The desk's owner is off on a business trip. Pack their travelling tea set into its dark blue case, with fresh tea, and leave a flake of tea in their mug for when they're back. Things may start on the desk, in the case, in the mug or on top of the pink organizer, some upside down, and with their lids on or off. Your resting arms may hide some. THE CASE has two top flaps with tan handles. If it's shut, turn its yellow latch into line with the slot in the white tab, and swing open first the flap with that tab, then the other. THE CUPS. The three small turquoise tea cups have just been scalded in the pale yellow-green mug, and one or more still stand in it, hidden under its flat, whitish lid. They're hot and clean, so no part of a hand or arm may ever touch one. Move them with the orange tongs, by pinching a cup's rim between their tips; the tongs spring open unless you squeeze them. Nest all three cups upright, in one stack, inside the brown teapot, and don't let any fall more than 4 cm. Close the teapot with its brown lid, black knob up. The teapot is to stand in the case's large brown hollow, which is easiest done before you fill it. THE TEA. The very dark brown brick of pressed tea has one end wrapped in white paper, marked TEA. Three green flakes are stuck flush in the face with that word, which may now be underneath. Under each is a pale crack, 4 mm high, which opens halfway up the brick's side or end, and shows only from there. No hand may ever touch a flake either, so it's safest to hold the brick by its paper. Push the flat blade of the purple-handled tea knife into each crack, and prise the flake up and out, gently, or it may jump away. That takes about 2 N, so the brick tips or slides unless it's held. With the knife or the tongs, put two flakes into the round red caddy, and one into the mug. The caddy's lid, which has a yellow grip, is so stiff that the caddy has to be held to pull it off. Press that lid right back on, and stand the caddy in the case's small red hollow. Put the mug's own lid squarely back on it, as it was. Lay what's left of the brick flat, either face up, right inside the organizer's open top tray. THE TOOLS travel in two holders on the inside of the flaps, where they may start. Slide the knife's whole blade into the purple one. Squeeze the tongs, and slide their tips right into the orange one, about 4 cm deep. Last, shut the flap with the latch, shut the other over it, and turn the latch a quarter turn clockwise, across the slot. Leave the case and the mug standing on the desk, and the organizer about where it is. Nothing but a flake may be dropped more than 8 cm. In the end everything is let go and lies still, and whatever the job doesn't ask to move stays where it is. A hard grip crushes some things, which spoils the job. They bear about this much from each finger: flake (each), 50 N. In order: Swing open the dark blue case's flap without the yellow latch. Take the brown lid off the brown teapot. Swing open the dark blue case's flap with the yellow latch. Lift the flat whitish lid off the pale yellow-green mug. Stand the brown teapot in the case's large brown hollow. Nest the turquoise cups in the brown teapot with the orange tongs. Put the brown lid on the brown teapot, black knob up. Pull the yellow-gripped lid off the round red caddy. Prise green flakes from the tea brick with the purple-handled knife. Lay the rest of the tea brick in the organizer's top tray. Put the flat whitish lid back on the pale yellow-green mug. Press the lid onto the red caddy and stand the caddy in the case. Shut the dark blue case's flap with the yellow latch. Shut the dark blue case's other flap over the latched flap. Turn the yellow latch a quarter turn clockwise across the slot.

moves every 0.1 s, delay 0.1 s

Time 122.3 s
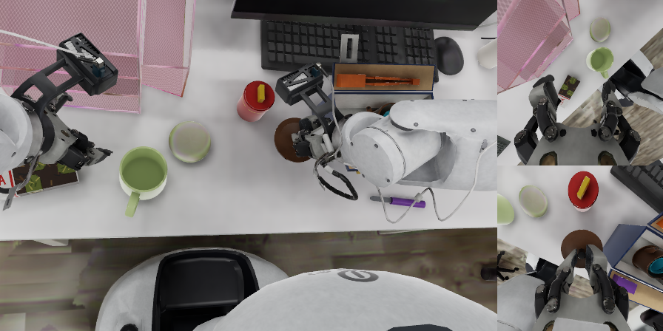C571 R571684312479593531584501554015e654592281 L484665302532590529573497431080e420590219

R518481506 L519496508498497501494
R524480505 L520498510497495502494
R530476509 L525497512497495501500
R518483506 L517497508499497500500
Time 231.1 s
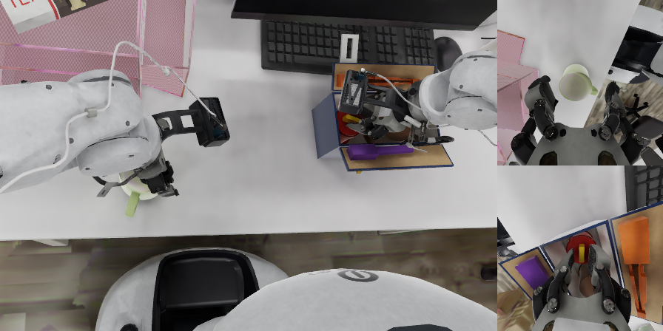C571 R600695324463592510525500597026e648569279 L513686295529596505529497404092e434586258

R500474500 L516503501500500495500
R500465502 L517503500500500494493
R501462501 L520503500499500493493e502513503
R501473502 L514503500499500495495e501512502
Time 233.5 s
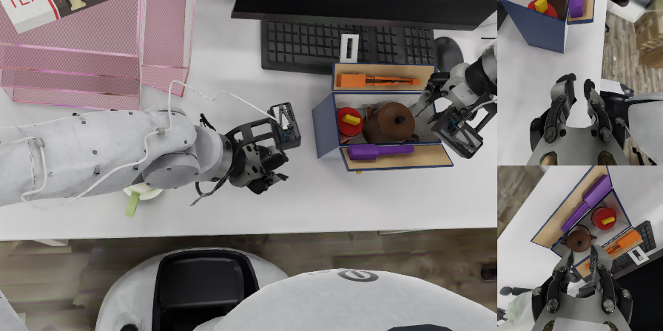C571 R622670320482597484417494556030e650556270 L567691296584555502519475405012e450616269

R511495501502481498500 L525505498499500491500
R512495501502481497500 L519505498499500493500
R511495501502482497500 L516504499499500493496
R510495501502482497500 L516504499499500494500
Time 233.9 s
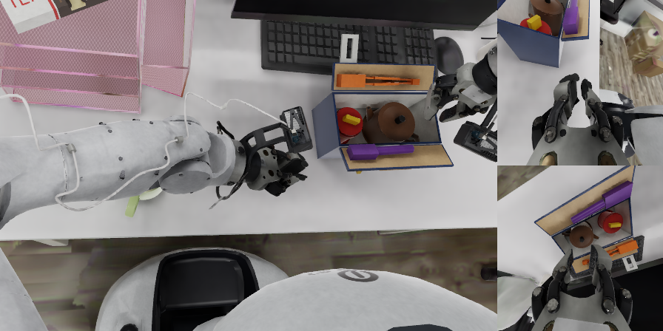C571 R627668320490598483405495530030e648554269 L576692295590544502516472405002e456623270

R509496500501484498500 L517505499499500494500
R507497500501488498500 L518504498499500493500e513518496
R506498500501491498500 L515504498500500494500e512517495
R504498500501492499500 L512503499499499495500
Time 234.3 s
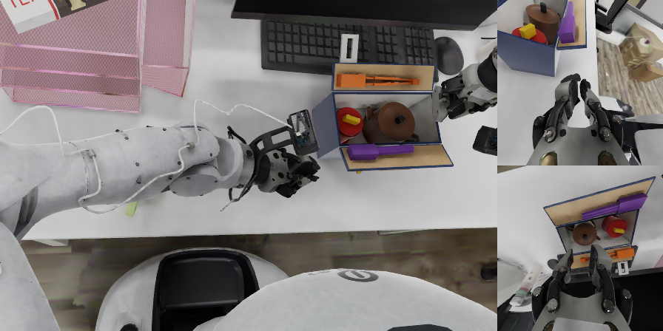C571 R630667320496599484400498509030e646553269 L583693295594535501513470406000e461629270

R504498500500493499500 L510503499499499496500
R504498500500494499500 L508503499
R504498501501494499500 L507502499500500498500
R504498500501495499500 L507501500500500497500
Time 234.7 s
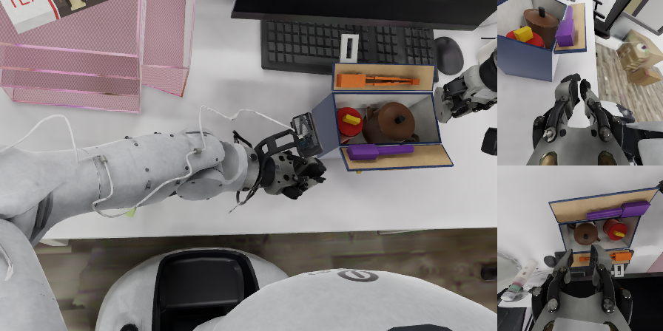C571 R631666320499599484400499499030e646552269 L586694295595531502512468406000e464632269

R503498500501495499500 L507502499500500497500
R503498501501494499500 L507502499500500497500
R502499501500496499500 L505501499
L503501499
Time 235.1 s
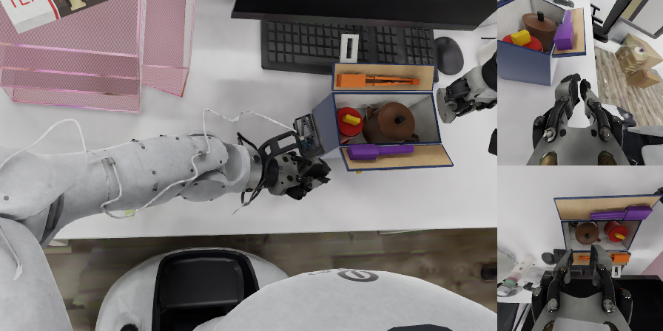C571 R632666321501599485400500492030e646551268 L589695295596527502511468406000e467634269

hold
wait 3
L511500502
L521500503
L521493502500501500500
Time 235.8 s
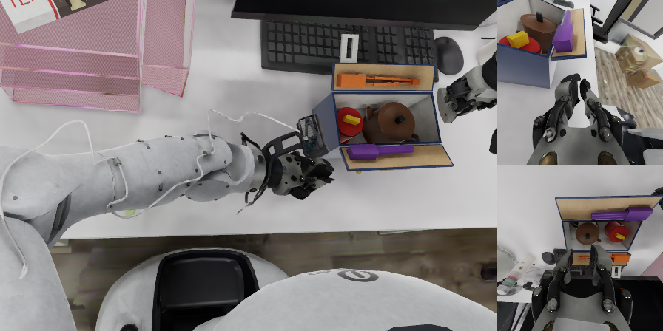C571 R632666321501599485400500491030e645551268 L592695295596526502510468406000e469635269

L515487502
L507480503
L503474501
L500473507
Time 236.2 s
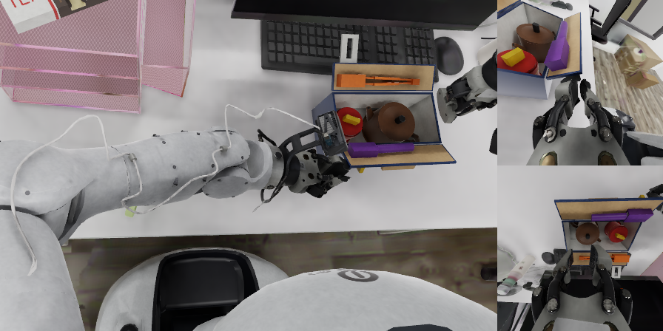C571 R632666321501599485400500491030e645551269 L597690295596527501510468406000e471634271

L499475512
L499479517e496495502
L499482520e498496502
L498486523
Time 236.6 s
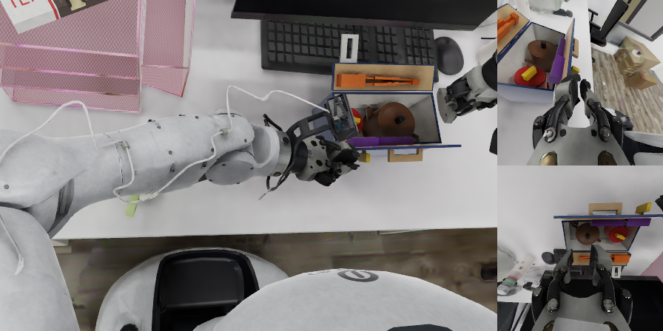C571 R632666321501599485400500491030e645551269 L597681300596527500509468406000e469630272

L497490525
L498493524
L498496522
L498499520
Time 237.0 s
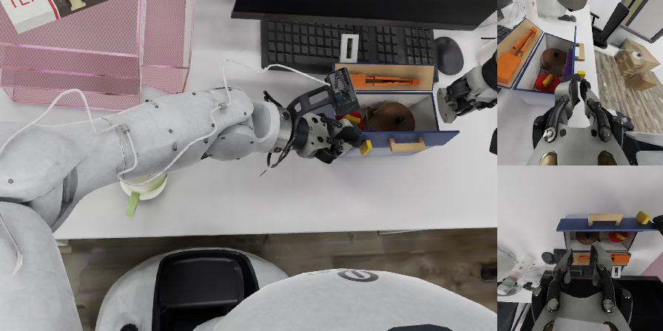C571 R632666321501599485400500491030e645551269 L596677309596526501510468406000e471629274

L498500520
L499500513
L499503511
L500504509
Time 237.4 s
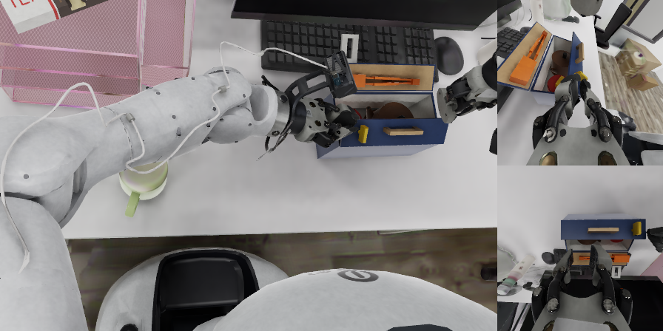C571 R632666321501599485400500491030e645551269 L595678315596526501510468406000e473628276

L500504510
L500504508e506505498
L499502505e503505498
L499503503
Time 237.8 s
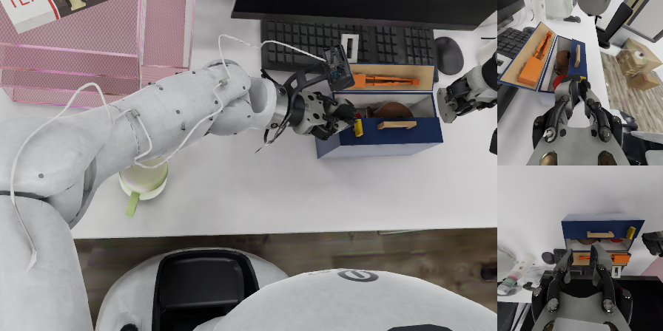C571 R632666321501599485400500491030e645551269 L595679318596526501510468406000e476629276

L500504503
L500504504
L500504504
L500504504
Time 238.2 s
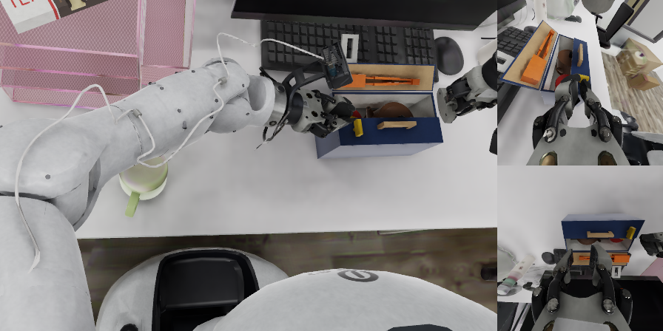C571 R632666321501599485400500491030e645551269 L595680320596527501510468406000e477630276

L500502502
hold
hold
hold
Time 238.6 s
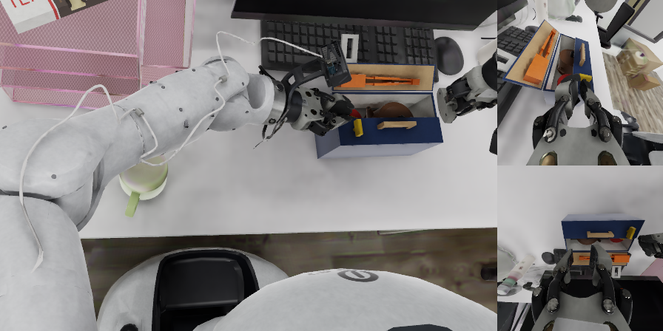C571 R632666321501599485400500491030e645551269 L595681321596527501510468406000e477630276

L490498500
L480495501
L478504515504495501500
L483513525507492502500
L488514521506493502500
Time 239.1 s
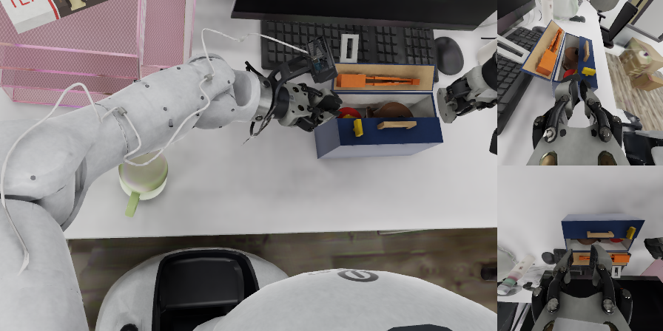C571 R632666321501599485400500491030e645551269 L588681324596527506514472405000e473629275

L490515524507491503500
L491517529508489503500
L494513520505493502500
L498509514504495501500
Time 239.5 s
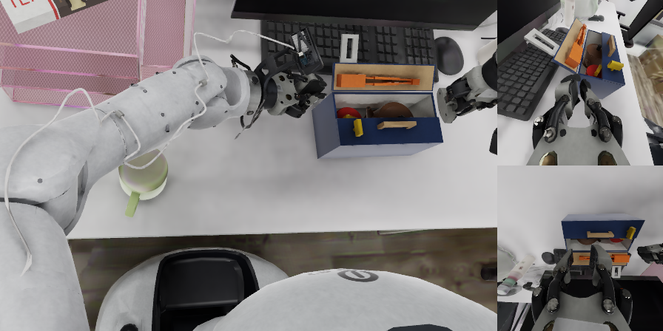C571 R632666321501599485400500491030e645551269 L584687335593529521527482405000e474631274

L499508516506494501500e506508496
L499509518506493502500e508509495
L500507519506492501500
L501506517505493501500
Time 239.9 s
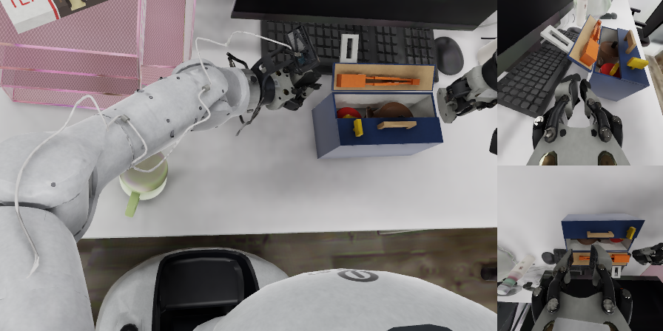C571 R632666321501599485400500491030e645551269 L583691341590529531535491407000e477634273

L500505509502497501500
L500503508503497501500
L501503509504496501500
L502503507503497501500
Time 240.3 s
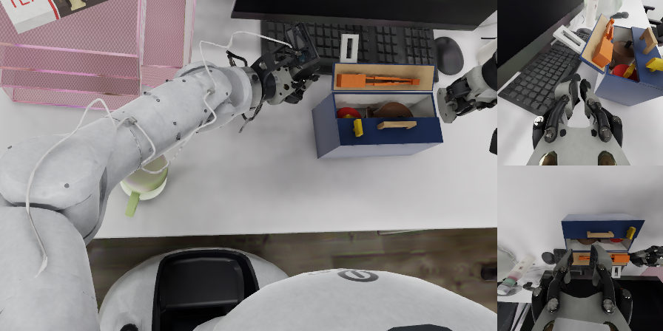C571 R632666321501599485400500491030e645551269 L583692346588529539541497409000e480635273

L501503506502497501500
L500503506502497501500
L501503505
L501503506502498500500
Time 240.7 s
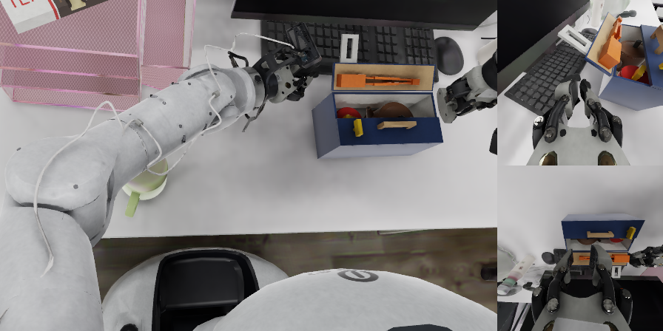C571 R632666321501599485400500491030e645551269 L584693349586528543545500411000e482635272

L501503506502497500500
L500502503
hold
hold
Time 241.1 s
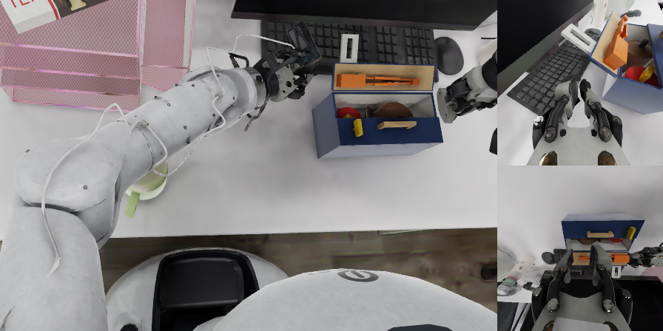C571 R632666321501599485400500491030e645551269 L584694350585528545547502412000e484636272

hold
L511500501
L522500502
L522491499
L513483497
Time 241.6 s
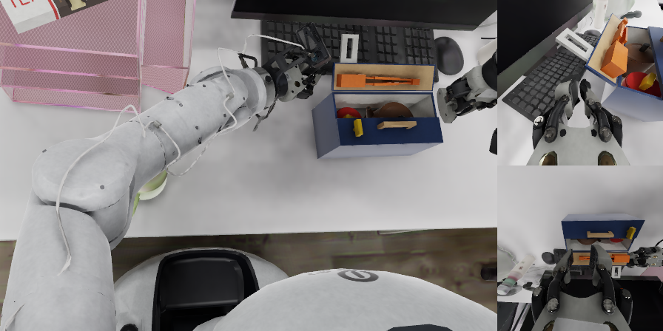C571 R632666321501599485400500491030e645551269 L589694350585528546547502412000e487636273

L505476496
L503472494
L503471490
L504473485
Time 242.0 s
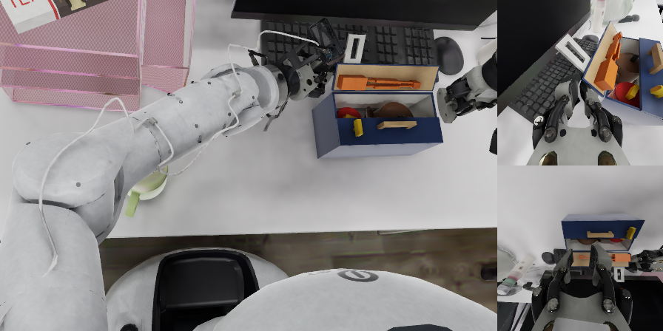C571 R632666321501599485400500491030e645551269 L591686349584529546548502412000e483634273

L505476480
L506479476
L506486473e486505492
L506491471e488508490
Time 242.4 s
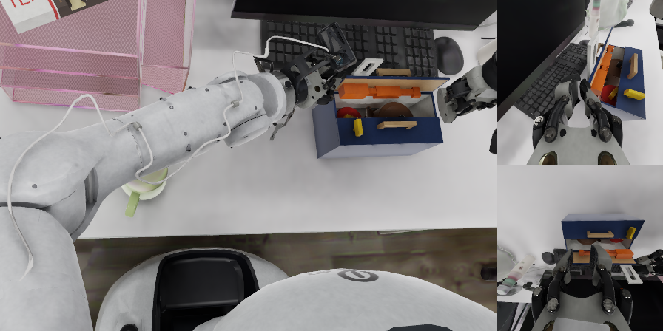C571 R632666321501599485400500491030e645551269 L592678342584528547548503412000e475633273

L504496481
L503499485
L502501485
L501506484
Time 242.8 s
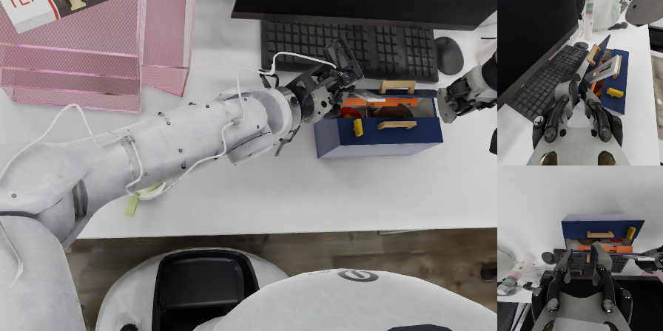C571 R632666321501599485400500491030e645551269 L593676334584527546548502412000e472635270

L501508485
L501507488
L501506490
L501503494
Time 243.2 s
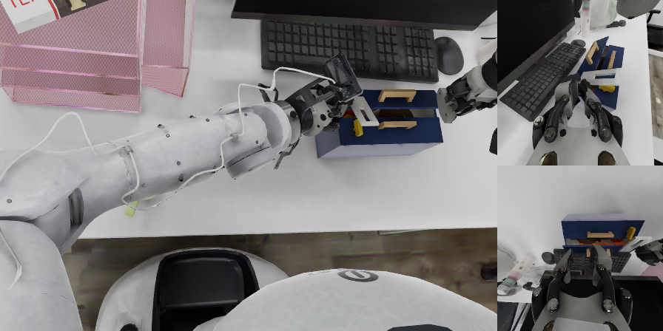C571 R632666321501599485400500491030e645551269 L594678330584527546548502412000e471636269

L500503495
L500504496
L500506495
L500506495
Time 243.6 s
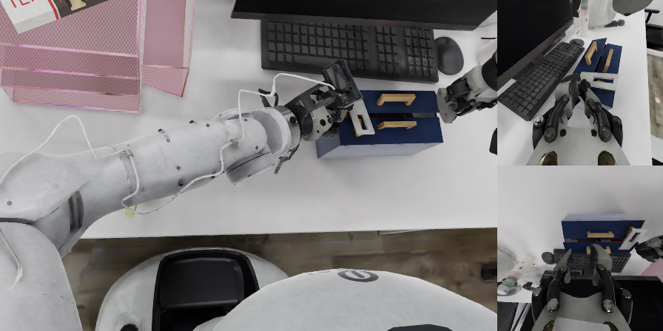C571 R632666321501599485400500491030e645551269 L594680328585527546547502412000e471637268

L500505495
L500503497
L500502498
hold
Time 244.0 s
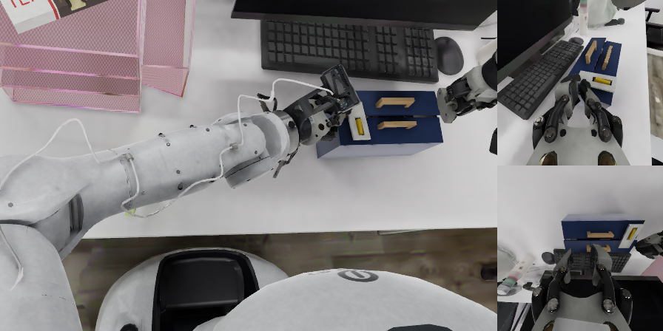C571 R632666321501599485400500491030e645551269 L594681327584527546547502412000e471638267

hold
hold
hold
hold
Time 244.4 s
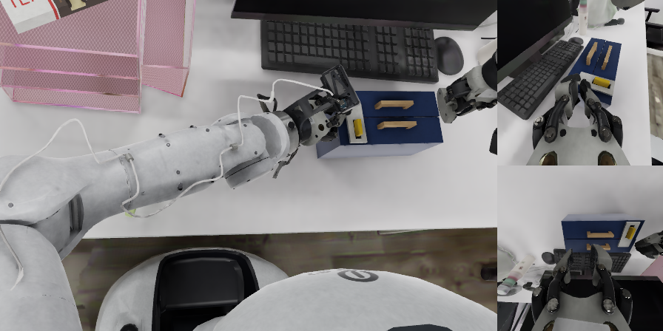C571 R632666321501599485400500491030e645551269 L594681327585527546547502412000e471638267

hold
hold
L491494496
L483488491
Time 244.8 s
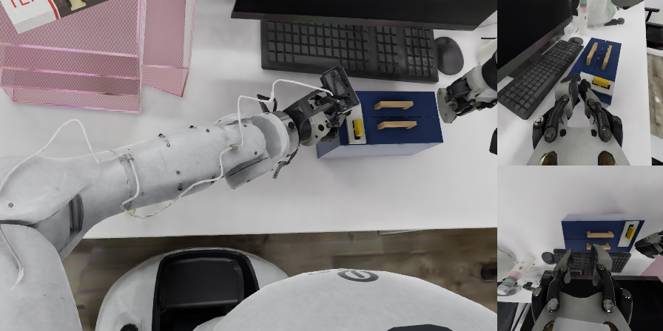C571 R632666321501599485400500491030e645551269 L593681326585527546547502412000e470637267

L473487491500499501500
L468487492500498501500
L469489495
R492503499 L469491495500498501500
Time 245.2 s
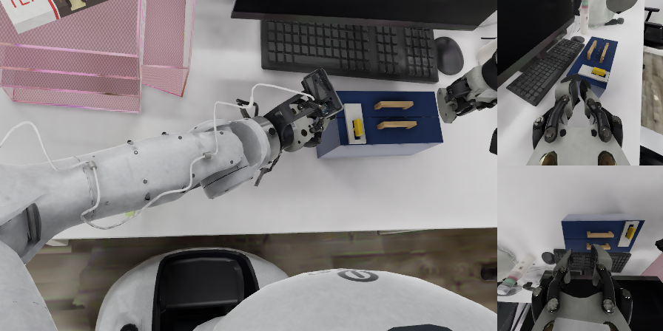C571 R632666321501599485400500491030e645551269 L583677322584528547549502413000e459634264

R484506499 L467491496499497501500
R480508498501500501500 L466492496499497501500e473493482
R475509499 L466492496500497501500e473493480
R469509498 L465493494499497501500
